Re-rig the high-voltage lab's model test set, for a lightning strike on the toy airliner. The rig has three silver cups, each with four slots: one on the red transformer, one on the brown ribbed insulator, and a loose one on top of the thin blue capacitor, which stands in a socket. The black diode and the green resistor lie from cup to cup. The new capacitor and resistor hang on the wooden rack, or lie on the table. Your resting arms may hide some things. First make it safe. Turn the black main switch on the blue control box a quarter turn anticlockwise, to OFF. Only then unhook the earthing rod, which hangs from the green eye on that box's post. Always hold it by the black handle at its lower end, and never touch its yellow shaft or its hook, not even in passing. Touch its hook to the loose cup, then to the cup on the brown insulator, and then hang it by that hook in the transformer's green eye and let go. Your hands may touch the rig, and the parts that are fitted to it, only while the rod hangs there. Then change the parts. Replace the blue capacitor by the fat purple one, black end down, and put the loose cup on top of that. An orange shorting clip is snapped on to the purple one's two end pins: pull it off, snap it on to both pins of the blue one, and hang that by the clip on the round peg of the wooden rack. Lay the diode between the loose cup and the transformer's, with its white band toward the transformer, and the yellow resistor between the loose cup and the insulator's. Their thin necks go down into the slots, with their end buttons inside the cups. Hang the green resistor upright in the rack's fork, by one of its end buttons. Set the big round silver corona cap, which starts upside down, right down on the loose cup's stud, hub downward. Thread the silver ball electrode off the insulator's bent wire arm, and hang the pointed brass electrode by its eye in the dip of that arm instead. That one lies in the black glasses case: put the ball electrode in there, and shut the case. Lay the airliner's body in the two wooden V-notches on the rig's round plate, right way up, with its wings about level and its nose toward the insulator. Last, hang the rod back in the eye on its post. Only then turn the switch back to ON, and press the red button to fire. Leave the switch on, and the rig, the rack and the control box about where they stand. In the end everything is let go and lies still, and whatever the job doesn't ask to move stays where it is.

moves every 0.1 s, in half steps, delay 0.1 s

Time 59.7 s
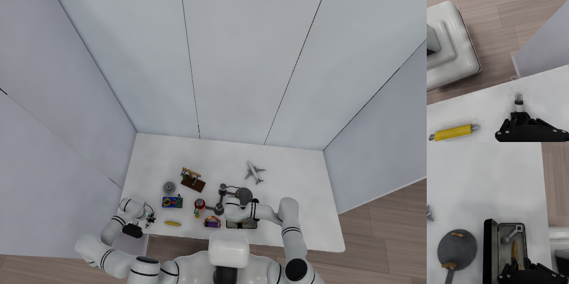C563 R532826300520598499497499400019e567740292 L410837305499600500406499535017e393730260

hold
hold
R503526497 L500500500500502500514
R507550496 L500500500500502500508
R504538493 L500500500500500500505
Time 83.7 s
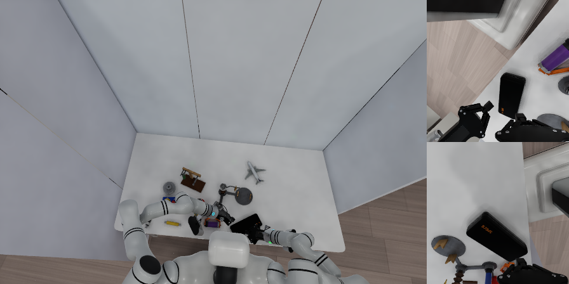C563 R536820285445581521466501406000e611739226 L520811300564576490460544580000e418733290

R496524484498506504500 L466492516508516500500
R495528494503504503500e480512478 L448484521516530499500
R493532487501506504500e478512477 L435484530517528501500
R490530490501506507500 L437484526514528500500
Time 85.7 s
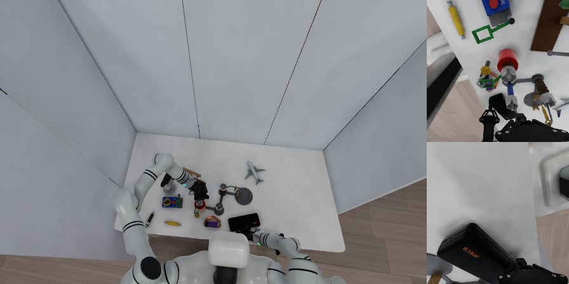C563 R526836287442578524461499408000e599750226 L489794323553581475535506593000e420718299

R488498514 L498494507504512499500
R488498514 L498494507504510499500
R488498511 L500494506504510496500
R491498508 L500496503503506497500
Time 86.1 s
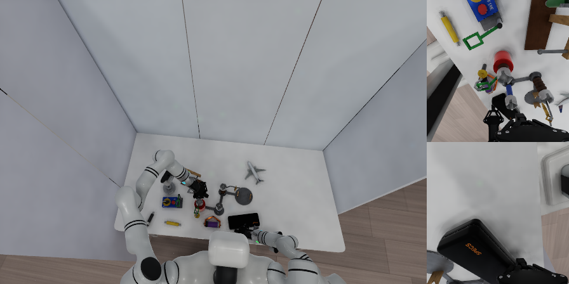C563 R524836290442578524461499408000e598752227 L488793324551581473545501589000e423717301

R496500504
R497500503
R497500503
R497500503
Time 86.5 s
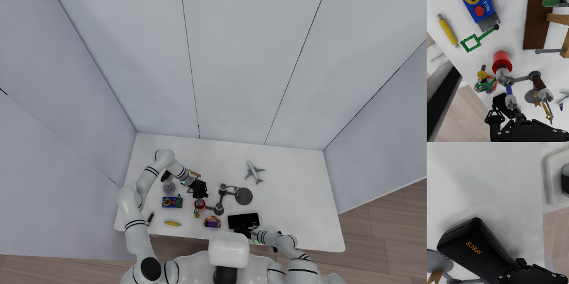C563 R523836290442578524461499408000e598752228 L488793324551581473546501589000e424717301

R497500503
R497500503
R497500503
R496470496500500500540 L501500501500500500536
R496442487500500500540 L501500501500500500536
R496434501501498499540 L500500500500500500527
R497440514499496496522 L500500500500500500508
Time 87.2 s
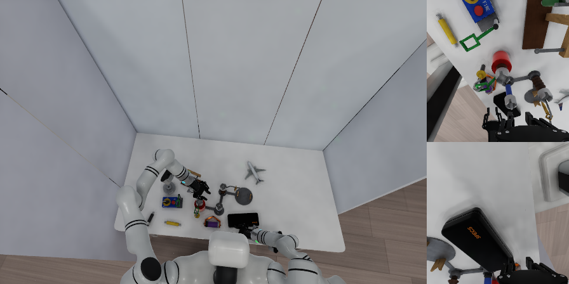C563 R522829290442577524461499408029e598751226 L489792325552581473546501589028e424717301

R492448521502494496509
R489468538500492494500
R485480558499490493500
R475476570500488494500
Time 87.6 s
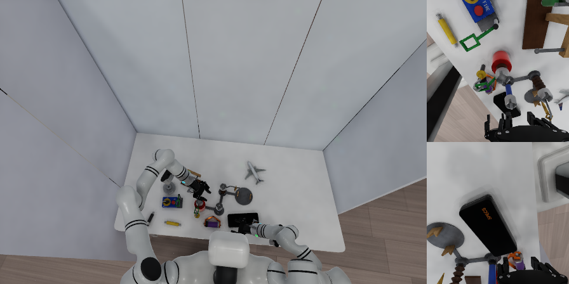C563 R521819295445581521464499407050e600752235 L489792325552581473546501589036e424717301

R480482543500492497500
R479480542500492497500
R477480552496490493500
R469472567499488493500
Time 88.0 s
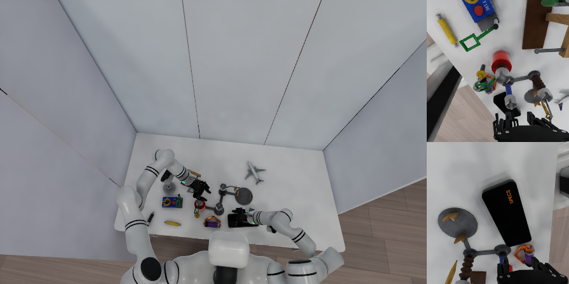C563 R519816306447583516469499405050e598752252 L489792325552581473546501589036e424717301

R477482540500492497500
R468470519500492497500
R456458511497492497500
R446448518500490497500
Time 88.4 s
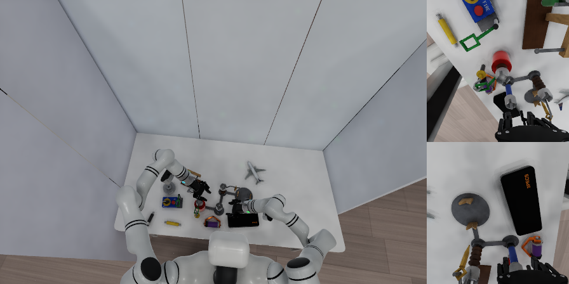C563 R514811314449585513474498404050e594750267 L489792325552581473546501589036e424717301

R466468510500492497500
R473502506
R479526504
R477526502499498499500
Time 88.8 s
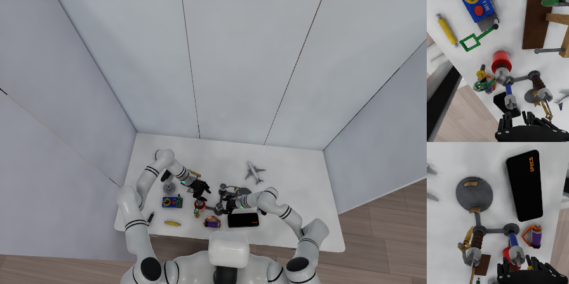C563 R507807317450586511477499403050e588748276 L489792325552581473546501589036e424717301

R480516502
R482512501
R486514500
R489512500
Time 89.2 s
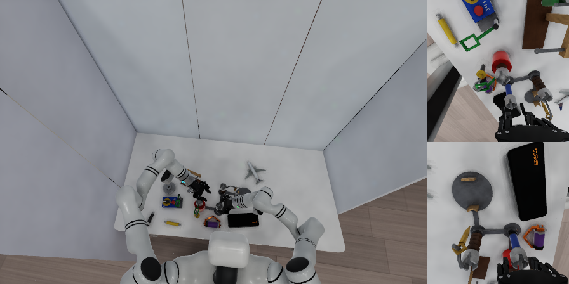C563 R504811317451587510478498403050e585749276 L489792325552581473546501589036e424717301

R489510500
R489512500
R489512500
R489510500
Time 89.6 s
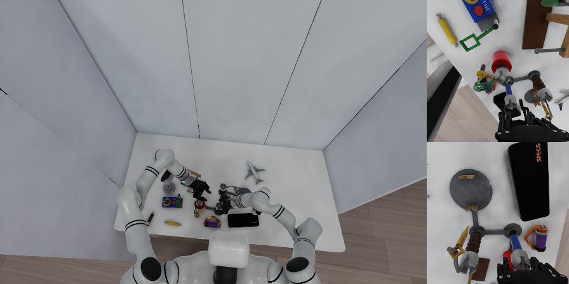C563 R503814318451587510478498403050e584750276 L489792325552581473546501589036e424717301

R493504498
R494500497
R496500498
R496500498
R496500498
R496500498
R496500498
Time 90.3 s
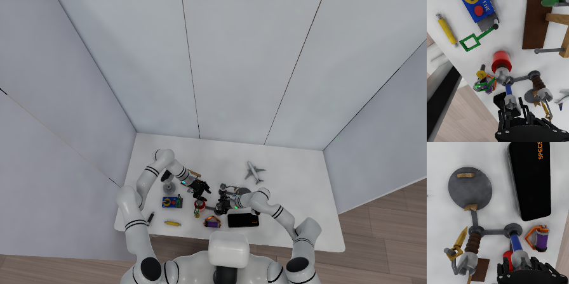C563 R502815318451587510478498403050e583750276 L489792325552581473546501589036e424717301

hold
hold
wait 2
R499500499501500501460
R497502497501500501460
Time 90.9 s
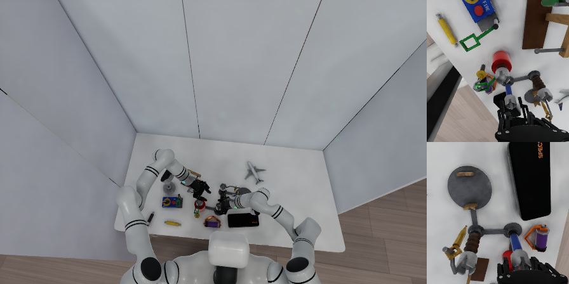C563 R502815317451586510478499402044e583751276 L489792325552581473546501589036e424717301

R497502497500500500462
R500502497500498500465
R502492496500498500465 L509528495
R503482497499500499465 L520556489
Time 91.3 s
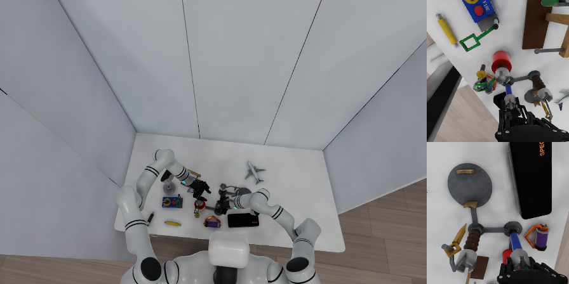C563 R501814317450586510479499402036e583751276 L489793325552581473546500589036e424718301

R501480501 L520560484
R525468507500504500490 L517550486
R548456507500510500490 L517548489
R539474507500508497490 L510530493
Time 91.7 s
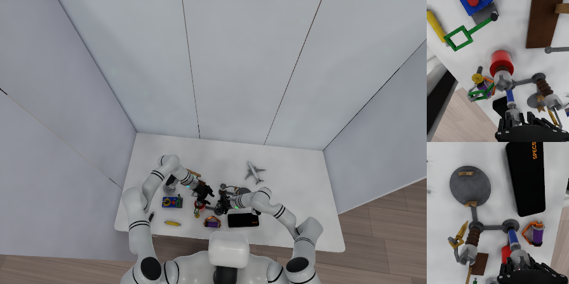C563 R503808317450586510477498403036e585749277 L493804323552581473546500589036e428723300

R547494503500508497490 L507522493
R565498505500512497490 L506524495
R580500510499514496490 L509528492
R576500508499514499490 L509530492
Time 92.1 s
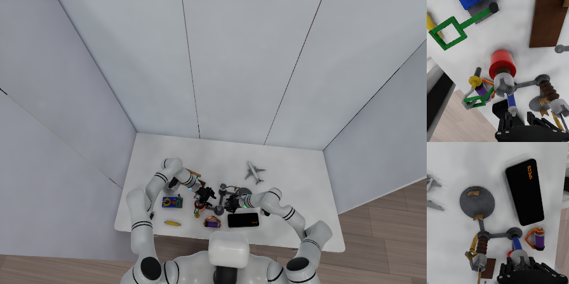C563 R514806318452587514470499405036e592747273 L495809322552581473546500589036e430726300

R578500507499516499490 L512530492
R576502505500516497490 L512530492
R575500507500516497490 L509526492
R576500508500516497490 L510524493499498501500
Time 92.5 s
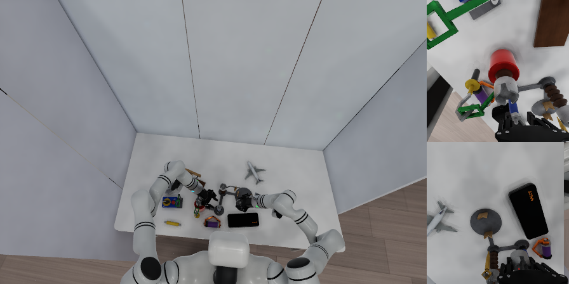C563 R527806319455587518461499408036e600746267 L497814321552581473546500589036e433728299

R576500508500516497490 L510524493
R575508507499522499490 L510522493
R575514507500526500490 L510518493
R564514504501522499490 L509516495
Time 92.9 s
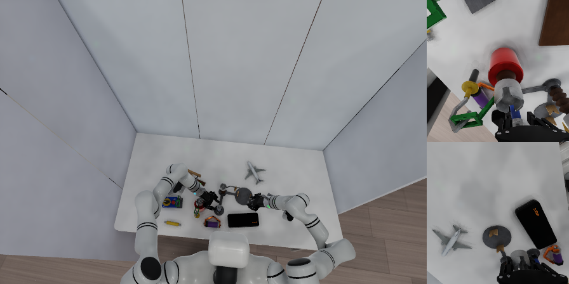C563 R544807321459588524448499415036e606744258 L499819319552581473545501589036e436731298

R556528505501526499490 L510516493
R552542506503534500490 L512518492
R545554502501538501490 L510518493
R535558500501536501490 L509516495
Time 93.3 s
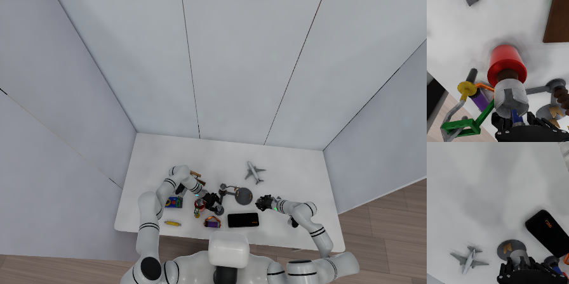C563 R555814323465588533431500428036e606746247 L501822318552581473545501589036e439732298

R534560501503536503490 L510516493
R530554500503532503490 L510516493
R518536499501522501490 L507512496
R508530500500512500490 L503506497
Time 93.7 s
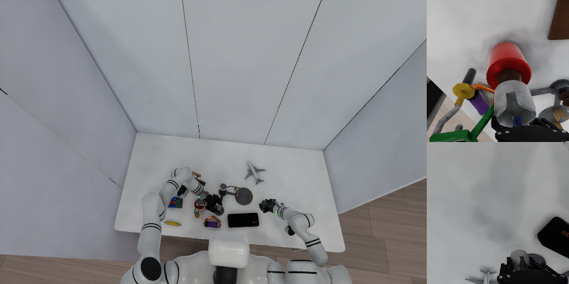C563 R562825323473587542416500446036e600752238 L503825317552581473545501589036e441734297

R504530502500506500490
R504530499
R503524500501504501490
R503518500
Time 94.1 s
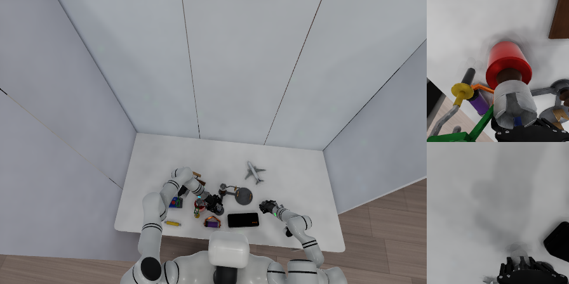C563 R563831323475587543413500450036e597754236 L504825317552581473545501589036e442734297

R501512499
R500510500
R500512500
R500512500
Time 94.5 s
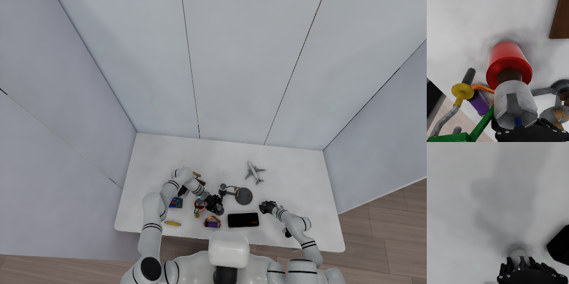C563 R564834323475587544413500451036e596755236 L504826317552581473545501589036e442734297

R500512500
R497510500
R499504501
hold
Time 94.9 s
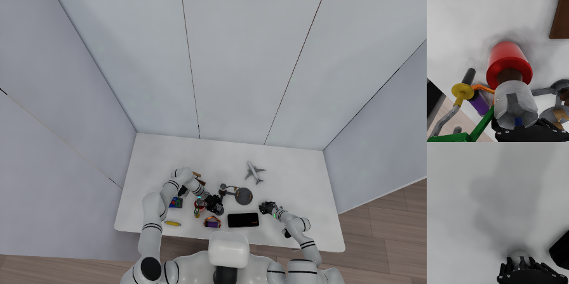C563 R564836323475587544413500451036e596755236 L504826317552581473545501589036e442734297

hold
hold
R500500500500502500514 L499500501501500499465
R500500500500502500510 L499500501501500499465
R500500500500500500509 L497500503500500500478
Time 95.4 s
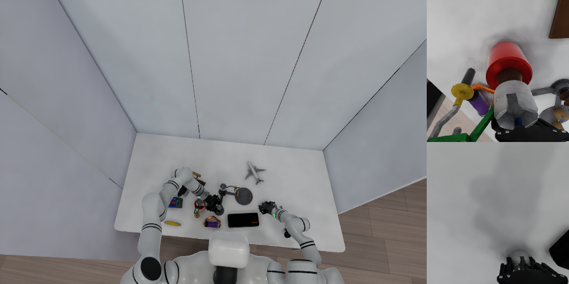C563 R563836323476587544413500452040e595755236 L504826317552581473545501589022e441734297

L499500501500500500480
R509478489 L500486500500500500480
R515456478 L499472501500500500480
R505434470499498499500 L483442505510506499490
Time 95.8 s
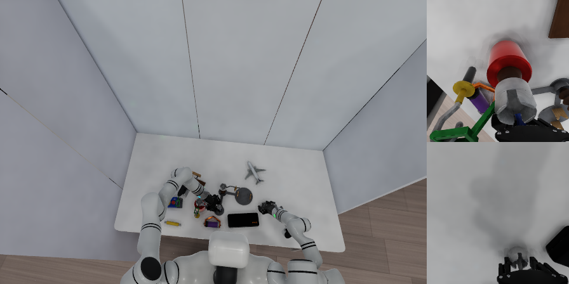C563 R563833322475586544413500451045e596754235 L504824317552581473545501589021e439733297

R487420468499494499500 L467418506517510498490
R461450473499486499500 L454424513523510498490
R447488473497482497500 L450440514523508498490
R434500477497480497500 L453444511523510498490
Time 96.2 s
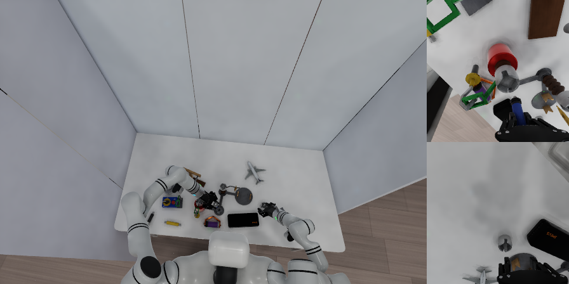C563 R559821316473587542416500446045e600752232 L498809318552583479551490586021e423727296

R454498489499486499500 L469462510514506498490
R454498489500486500500 L470464509514506498490
R440500482500482500500 L462454506520508498490
R426498479499478501500 L453446511523510498490
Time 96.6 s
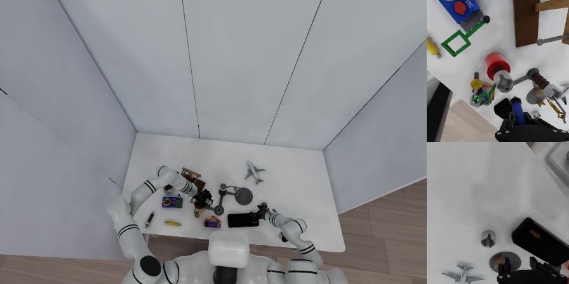C563 R550821313470588538422500438045e598753234 L492802319552584485555481581021e414722294

R454498489499486499500 L466466507513506499490
R454498489500484500500 L460478507514506500490e466494472
R438500481500476500500 L445478505521510499490e456494459
R431500479500476503500 L435480509523510501490
